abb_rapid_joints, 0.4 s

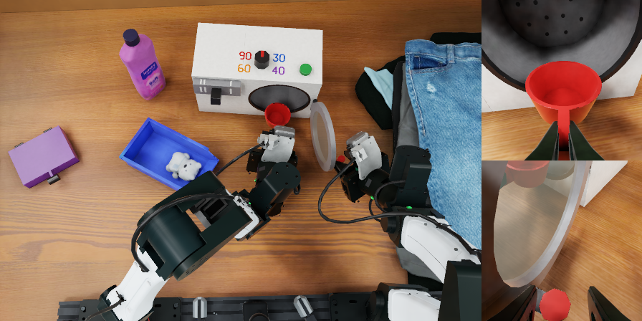R joints -4 80 19 18 -30 -24, 311 -194 66, 68 44 -59, 54 -84 0, 34. L joints -53 126 49 55 -41 -11, 378 -54 48, 95 -15 -28, -17 -98 -7, 7. Camera 28 28 894, 33 -1 -95, -2 -100 0
T_ROB_R: MoveAbsJ [-4.5,79.6,18.6,17.8,-29.8,-24.0], vmax, fine, tool0;
T_ROB_R: g_MoveTo 34.3;
T_ROB_L: MoveAbsJ [-52.6,126.4,48.5,55.5,-40.9,-10.9], vmax, fine, tool0;
T_ROB_L: g_MoveTo 6.6;

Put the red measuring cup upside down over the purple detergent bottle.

T_ROB_R: g_MoveTo 34.5;
T_ROB_L: MoveAbsJ [-53.6,107.1,40.6,41.3,-40.5,-21.3], vmax, fine, tool0;
T_ROB_L: g_MoveTo 0.0;
